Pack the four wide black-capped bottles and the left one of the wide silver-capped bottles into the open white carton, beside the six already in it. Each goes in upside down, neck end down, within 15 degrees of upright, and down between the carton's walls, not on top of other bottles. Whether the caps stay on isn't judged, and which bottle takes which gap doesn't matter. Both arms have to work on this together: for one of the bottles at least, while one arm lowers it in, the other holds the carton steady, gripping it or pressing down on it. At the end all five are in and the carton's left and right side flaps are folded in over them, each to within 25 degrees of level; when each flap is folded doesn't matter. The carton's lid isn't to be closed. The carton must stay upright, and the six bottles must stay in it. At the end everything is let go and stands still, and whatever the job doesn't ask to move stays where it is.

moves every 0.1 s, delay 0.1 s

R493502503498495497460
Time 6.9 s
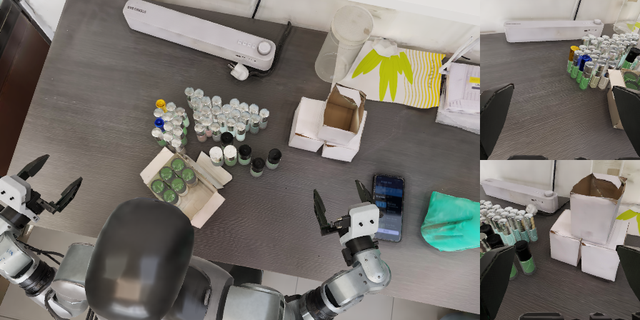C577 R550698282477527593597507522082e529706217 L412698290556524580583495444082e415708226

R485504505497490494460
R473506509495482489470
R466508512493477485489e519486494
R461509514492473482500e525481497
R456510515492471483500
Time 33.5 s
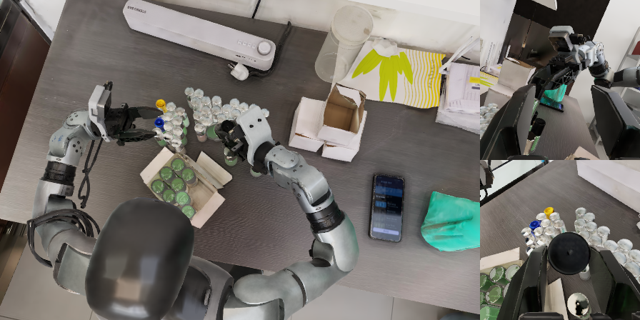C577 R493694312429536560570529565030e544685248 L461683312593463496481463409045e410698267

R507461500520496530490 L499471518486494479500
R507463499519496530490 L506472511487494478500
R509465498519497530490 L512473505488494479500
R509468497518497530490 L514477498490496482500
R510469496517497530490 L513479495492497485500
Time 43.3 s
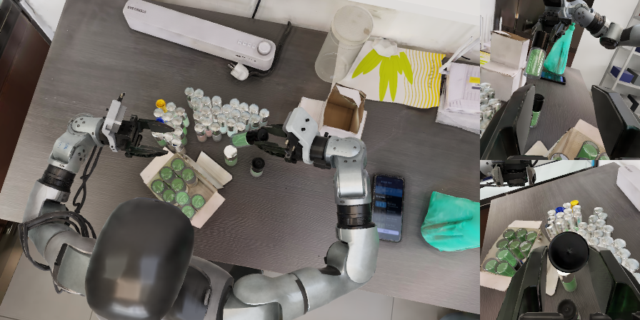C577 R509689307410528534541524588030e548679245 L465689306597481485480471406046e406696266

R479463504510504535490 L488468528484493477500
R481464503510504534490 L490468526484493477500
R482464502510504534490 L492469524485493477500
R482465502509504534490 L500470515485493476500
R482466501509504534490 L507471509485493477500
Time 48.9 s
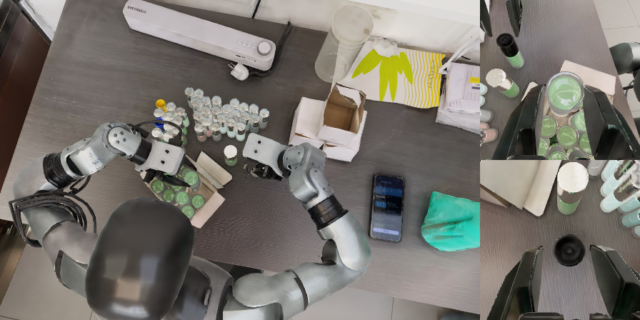C577 R512720300453586517537501593037e547677249 L476700286570564470463497407029e408681278

R503499502 L501498503
R503500501 L501498502
L500498502
hold
hold
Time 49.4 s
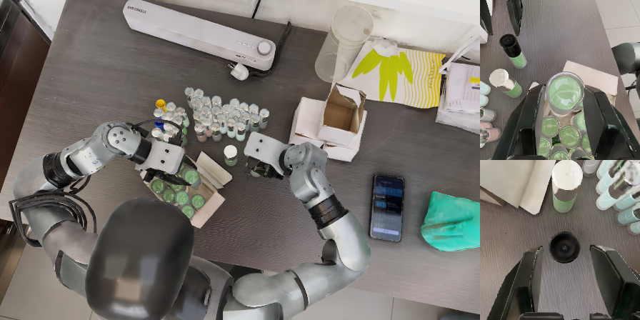C577 R512720300454587518538500593037e547677249 L476699287571564471463498407029e408681278

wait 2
R499507499 L500503499499500499490
R499514499 L500507499
R499517499 L500511499
R498517499 L501513499500500499490
R498516500 L501516498
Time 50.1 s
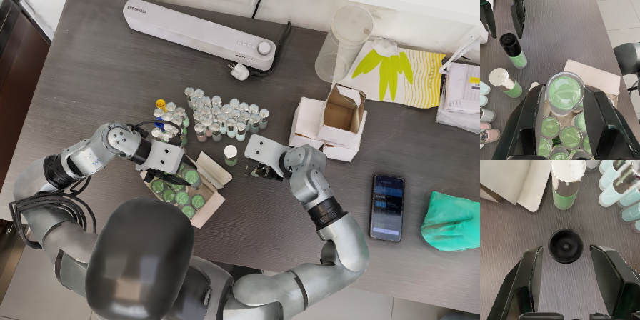C577 R513724300454587519538500593037e547679248 L476702287572563471464498407029e407683277

R498515500 L502517498
R498510499 L506520495
R498505498 L510522492
R498502498 L511524490
R497502498 L511524488
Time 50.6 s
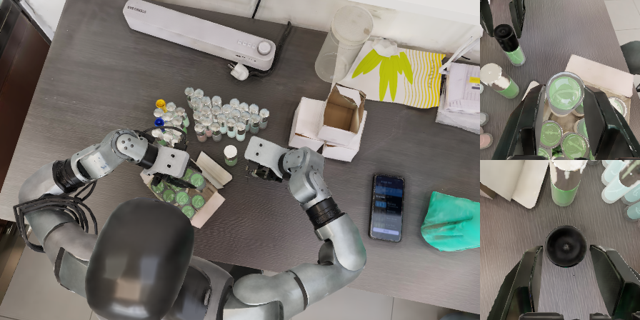C577 R513727300454587519538500592037e546680248 L479710286573562472465498406029e408687275

R497502498499499500472 L509525488
R498501498499499500472 L508524488
R498501499500499500481 L505523492
R498501499500500500481 L502522495
R499486499500500500481 L501515496
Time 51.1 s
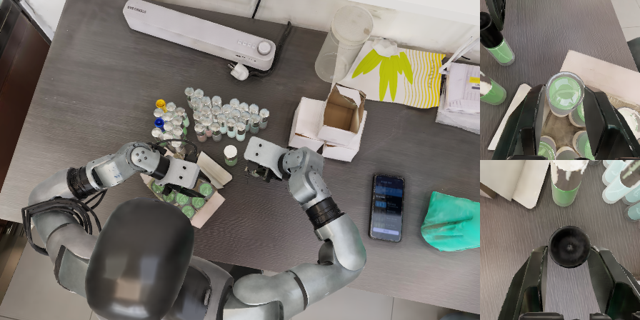C577 R512728300454587519538500593029e546679248 L482720283572563472465498406029e410692274

R499472499 L501507496
R499451500 L501503496499501500514
R497438501500500502490 L501502496499501500512
R493442502502502515490 L496487499498500498508
R488452503503503527490 L491471502497500496500
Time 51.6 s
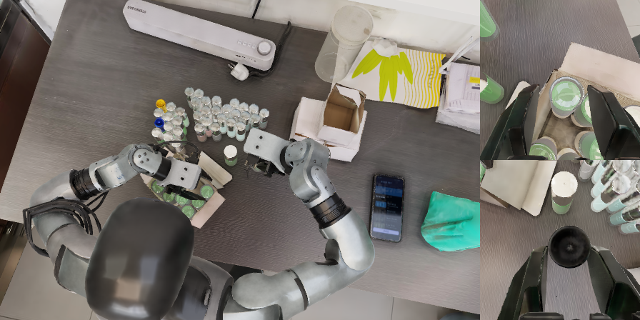C577 R512709300452586519538501593029e548674249 L482721284572563472465499406039e409693272

R486459507506504534490 L487460511490497487500
R486459511508505535490 L486458519485494479500
R485461510508505536490 L485460527482491473507e494510484
R486461510509505536490 L484459530482490471507e500513488
R487461510509505536490 L483460531482490471500
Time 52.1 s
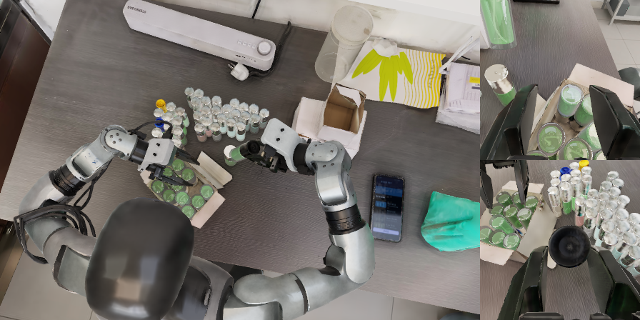C577 R506697302418550528541516590029e547679245 L475706292589534470472488405045e406692269

R488461509509505536490e490528497 L481461531482490472500
R489461509509505536490e486529499 L481462529482490472500
R491461508509505535490 L481463529482490472500
R492462508508505535490 L480463529481490471500
R492463506508505535490 L480463529481491471500
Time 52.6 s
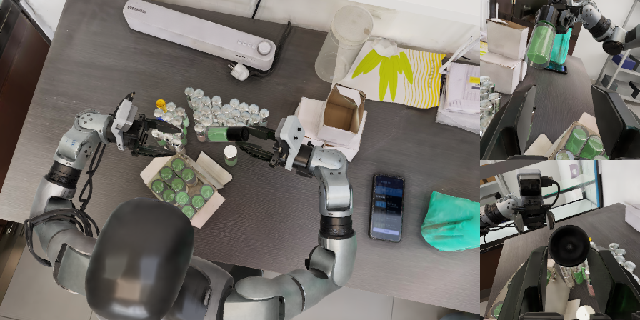C577 R500684306407499538536529589029e541692243 L468691306598487483480472406045e409697268

R492464506508505535490 L481463528481491472500
R491464505508505535490 L482463528481491472500
R484471506507503526490 L490464522481491472500
R478479506505502518490 L497465516482491471500
R484488503503500508490 L508471504485493475500
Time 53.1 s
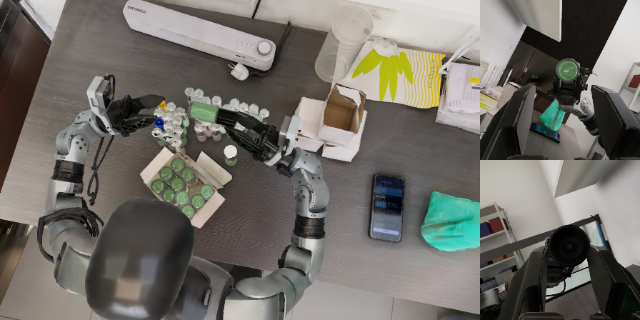C577 R494673310421457544529537588029e531702244 L463677317584446508479455413045e414701268

R490492499502499503490 L515475496487494479500
R496494498 L511483494493497488500
R497495497 L504489495498500494500
R497495497502498501490 L501495497
R497495497502498501490 L501497497
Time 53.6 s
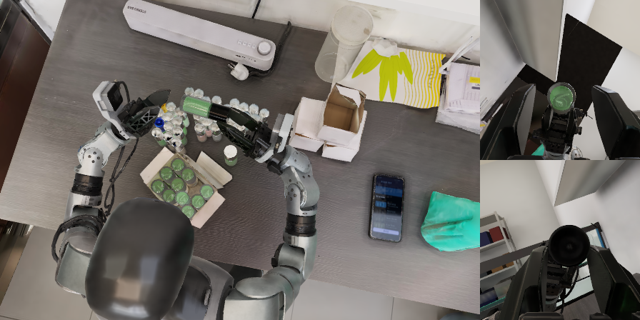C577 R492672311422455544529537588029e529703245 L466672317572434520476449417045e419707264

R498495497 L501498497
R498497498 L502498497
R499498499 L502498497
L502499497
L501499498
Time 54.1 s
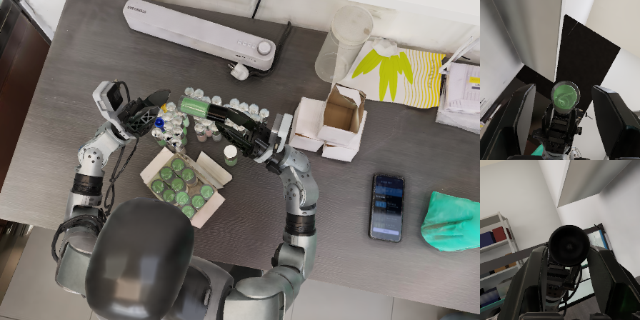C577 R491671310422454542527536589029e529703245 L466671316572433519475449417045e420707264

hold
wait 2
L511498497
L521496494
L525496493
L524499494
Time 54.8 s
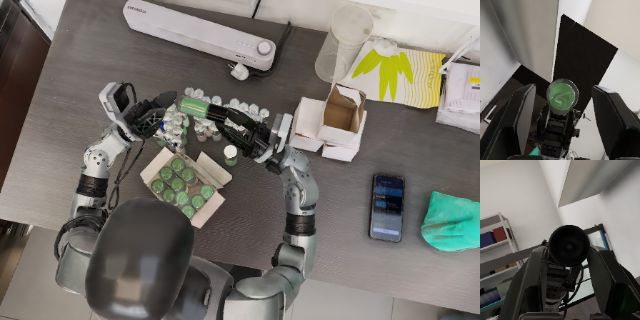C577 R491671310422454542527536589029e529703245 L472670314571432519473450418045e421708264

L514501497
L506501499
L502501500500499501464
L501501500500499501464
L501501500500499501478
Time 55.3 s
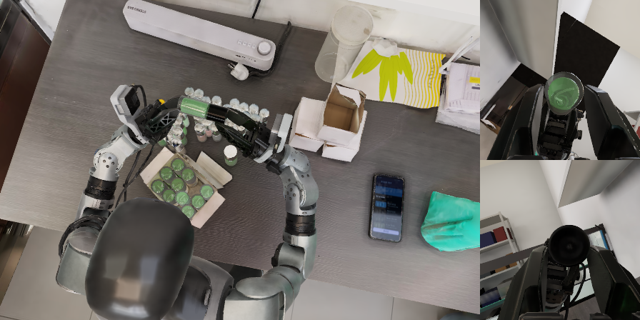C577 R491671310422454542527535590029e529703245 L475670314572433519474449418029e424709264

L500502500500500501481
R501501501499500500514 L500502500500500501481
R501501500500500500509 L500502500500500500481
R513503495499500498505 L491505500502501504490
R524504490500500496500 L481506501505503507490
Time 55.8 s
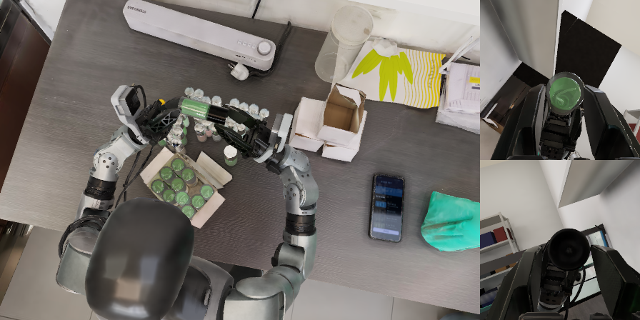C577 R492671309421454542527535590038e530702244 L475670313573434518475450417029e422708264

R520515483498500486500 L483513494509506514490
R508525478497499478500 L490517487513508518490
R498532474496498471500 L497520482515510522490
R495534474497499469500 L500522481515510523490
R490536473496499468462 L500523481516510524490
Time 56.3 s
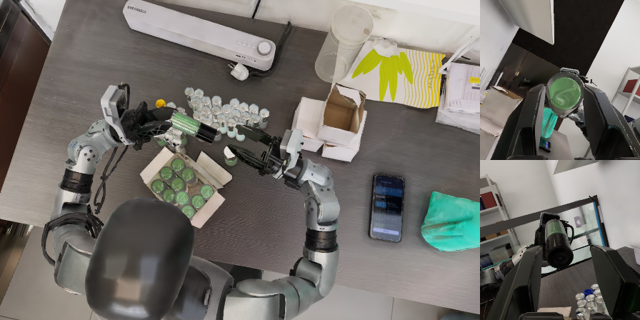C577 R497681300411483542537528589038e539698236 L470678308590457497478459412029e413702266

R487538472496499468462 L499523480516510524490
R479539469497499470478 L499522480517511524490
R474540468497499471500 L499522480516511524490
R467539468497499475500 L499522481517510524490
R465538468497500477500e496505495 L498522481517510523490
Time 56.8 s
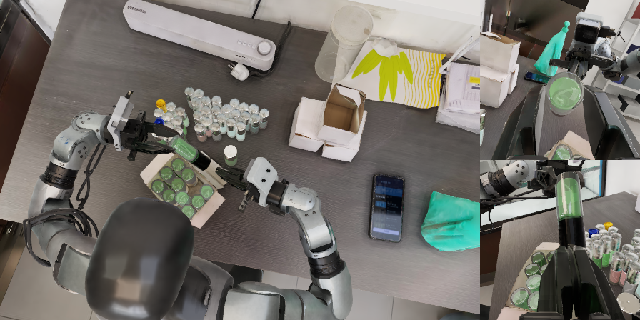C577 R487696287411525539543514589000e543694229 L470688299597497475475472407029e406694268

R464539468497501479500 L498523481516510522490
R464539468497500479500 L498525482516510522490
R467540470497500479500 L497526485513507518490
R469541469496499480500e505481545 L496525488511505514490
R477538470494498487500 L497515494507502507490
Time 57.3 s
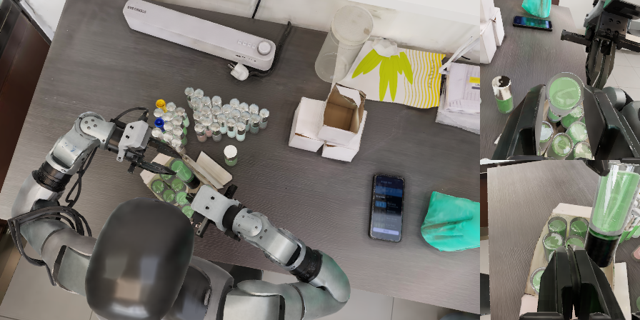C577 R472711277426553541547498588000e542694235 L469699290588532464469482407029e403689268

R487536476494499492500 L498505500504501503490
R498525489496500495500 L499500503
R502514499500501496500 L499499504
R502506501 L499498504
R501503501 L499498505
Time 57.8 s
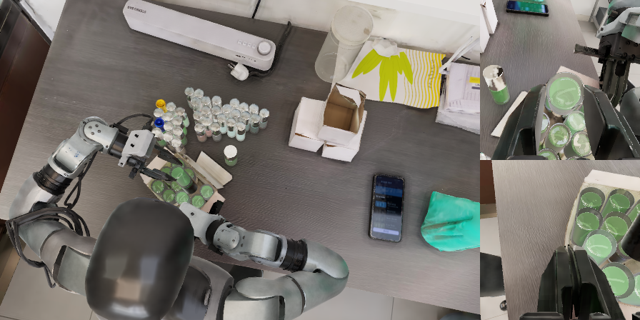C577 R468719270428559536545500589000e541693241 L469701289586536463467484407029e403689268

R501502501 L499498504
R501502501 L499498503
R501502501 L499498502
hold
hold
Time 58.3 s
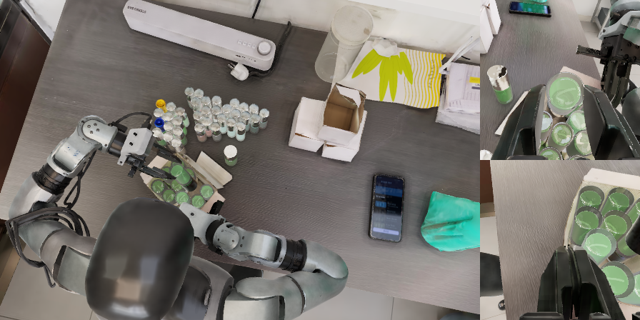C577 R468720271429559537545499589000e541694241 L468701290586536465468485406029e403689268

hold
hold
R500506499
R499511499
R498514499 L501503499499500499490
R499515500 L501507498
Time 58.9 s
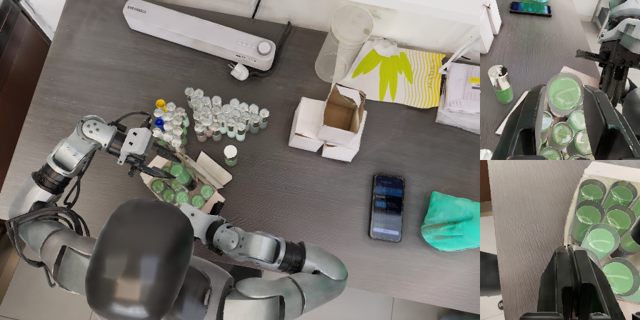C577 R468722271428559538546499589000e541694239 L468701290586536465468485406029e403689268

R500512499 L501510498498500498490
R503511498498500498500 L501511497
R504509497497500497500 L501508498
R504508497497500497500 L500505499501500501490
R505509497497500496500e503495504 L499504500e497494500
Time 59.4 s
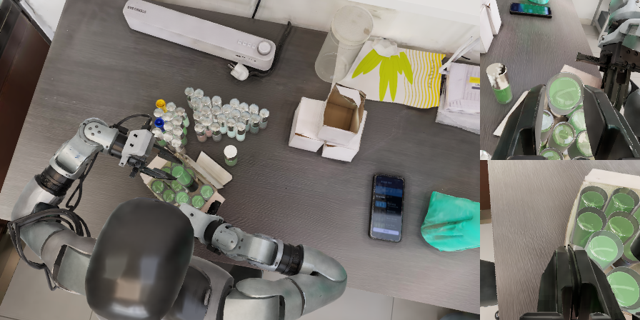C577 R466723272426555539546499589000e541695239 L469703290587534465468485406029e403690267

R505509497497500496500e503494505 L498503500501500502490e496492501
R505509496497500497500 L503504495503501506490
R505510496497500497500 L508504492507500509490
R505509496497500497500 L510506489509501511490
R506509497497500496500 L509507489509501512490
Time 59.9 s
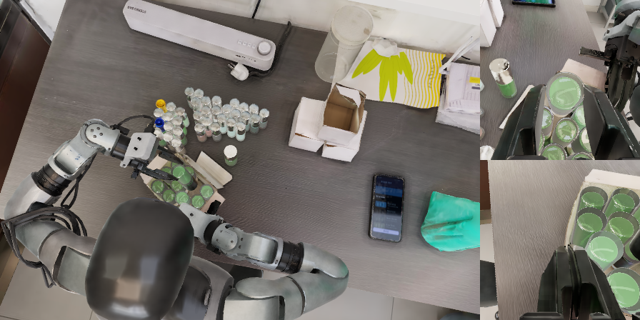C577 R466723272426555539546499589000e541694240 L470704289584545468470490405029e402687268

R506509497497500496500 L506506493505500508490
R506509497497500496500 L502506496501500505490
R506509497497500496500 L500505498
R506509497497500496500 L500503499
R506509497497500496500 L500502499
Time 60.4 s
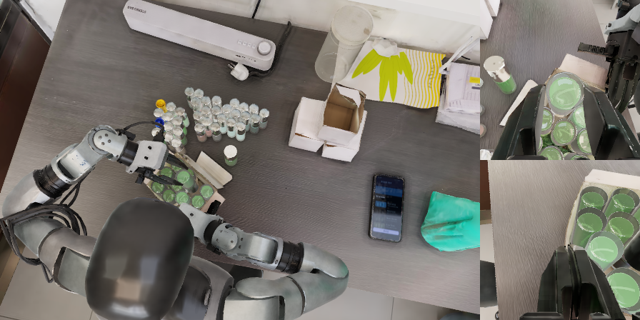C577 R466723272426555539546499589000e541694240 L471705288580552470470492405029e402685269

R506509497497500496500 L500502499
R506509497497500496500 L500502499
R506509497497500496500
R506509497497500496500
R506509497497500496500
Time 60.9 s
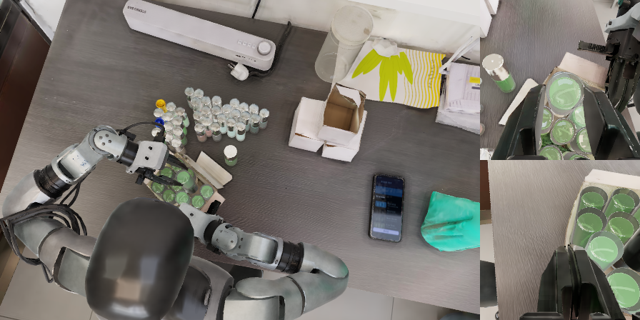C577 R466723272426555539546499589000e541694240 L471705288580553470470492405029e402685269

R506509497497500496500
R506509497497500496500 L504506497504500504490
R506509497497500496500 L507512493508500508490
R506509497497500496500 L507520492507500508490
R506509497497500496500 L505525493504500506490
R506509497497500496500 L503527496502500503490
R506509497497500496500 L501528497
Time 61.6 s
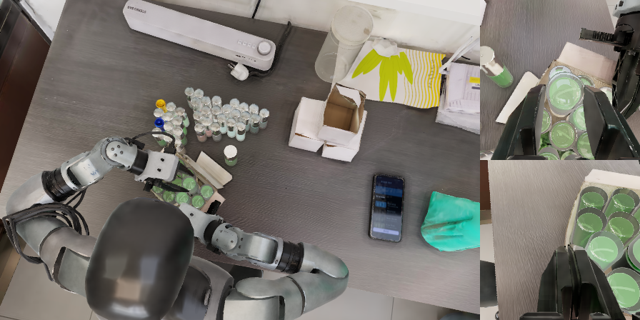C577 R466723272426555539546499589000e541694240 L474713285575562475471496404029e403687269

R506509497497500496500 L500526499
R506509497498500496500 L500523501
R506509497497500496500 L500514501
R506509497498500496500 L500507501
R506509497497500496500 L500502500500500500514
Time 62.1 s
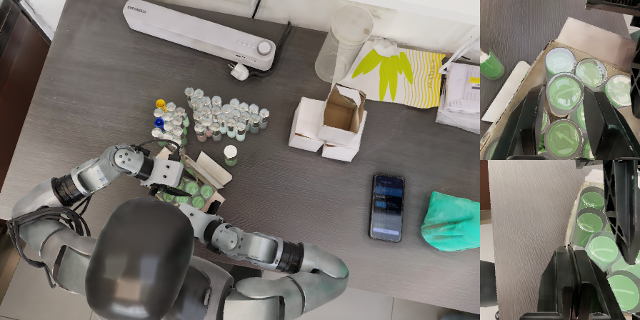C577 R466723272426555539546499589000e541694240 L474722285574562475470497405029e404691267

R506509497497500496500 L500502499500500500511
R506509497497500496500 L500501499500500500508
R506509497497500496500
R506509497497500496500
R506509497497500496500
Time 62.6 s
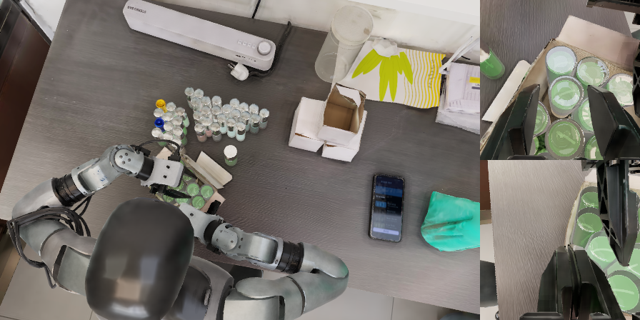C577 R466723272426555539546499589000e543692238 L474722284574562475470497404039e403690267

R506509497498500496500
R506509497498500496500
R506509497498500496500
R506509497497500496500
R509498495497500496500 L491490506499500499500
R511487493497500496500 L483480512499500498500
R526484490499500500500 L468482524498499494500
R535483489502499506500 L458490531498499491500
R542483491506499509500 L451495537499499489461
R538479493510497512500 L449494539500499489461
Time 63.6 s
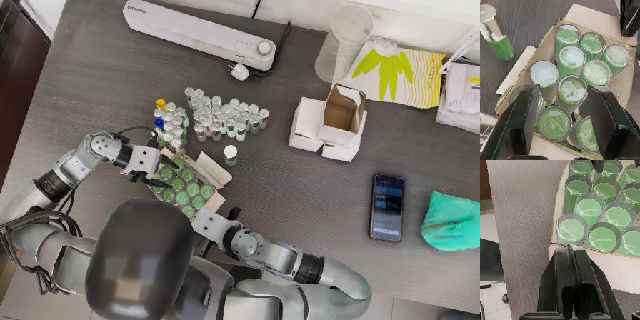C577 R481721267428559538549503587000e549683230 L460719293578556473470496405024e401687265

R527493499510497511500 L452502535500499490476
R517507502509497509500 L456510531499499491500
R504516506506498505500 L475522516500499495500
R498521506 L491531501
R489513509 L509522487
